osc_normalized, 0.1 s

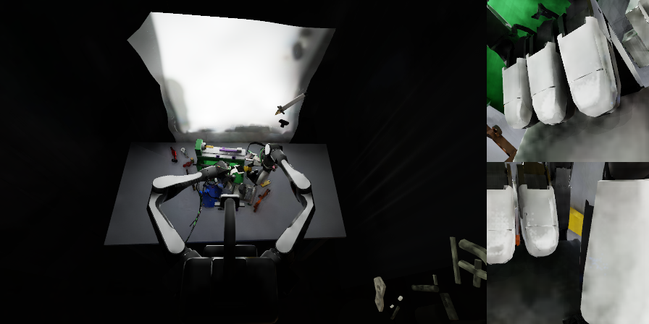R 508 -92 63, 66 26 -71, 74 -5 67, 20, tips 40 97 68, 43 50 73, 26 76 4, 40 74 -8, 53 73 -26. L 520 32 72, 91 28 -31, -33 2 -94, 20, tips 37 -96 69, 36 -49 71, 20 -73 12, 33 -72 -2, 47 -71 -16. Camera -172 -18 1301, 51 -3 -86, -1 -100 2

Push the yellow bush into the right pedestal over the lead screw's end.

[-0.003, -0.002, 0.000, 0.000, 0.000, 0.000, 1.00, 0.000, 0.000, 0.000, 0.000, 0.000, 0.000, 0.000, 0.000, 0.000, 0.000, 0.000, 0.000, 0.000, 0.000, 0.000, 0.007, 0.001, -0.008, 0.000, 0.000, 0.000, 1.00, 0.000, 0.000, 0.000, 0.000, 0.000, 0.000, 0.000, 0.000, 0.000, 0.000, 0.000, 0.000, 0.000, 0.000, 0.000]
